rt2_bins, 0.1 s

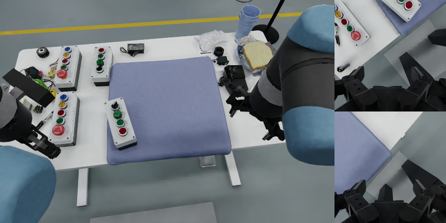R 339 -220 294, 0 -1 -100, -76 -66 1, 85. L 349 271 301, 2 1 -100, -63 -78 -2, 85. Camera 147 13 769, 47 -7 -88, -12 -99 1

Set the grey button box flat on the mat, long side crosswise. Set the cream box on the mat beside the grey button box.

0 137 147 122 128 128 99 0 143 142 120 128 129 135 0
